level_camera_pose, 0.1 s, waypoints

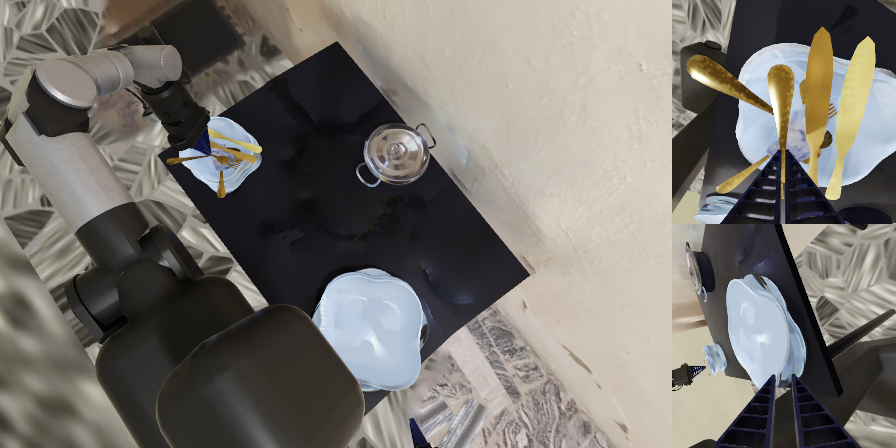R 165 968 -195, -13 65 74, 12 76 -64, 18. L -328 981 441, 13 97 -22, 42 14 90, 6. Camera 1098, 0 97 25, 100 0 0
R541742201487565574512576436018 L418745360513597478542514590006

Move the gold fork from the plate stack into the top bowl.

R541742201487566574512576436018 L418749361513597479542514590000
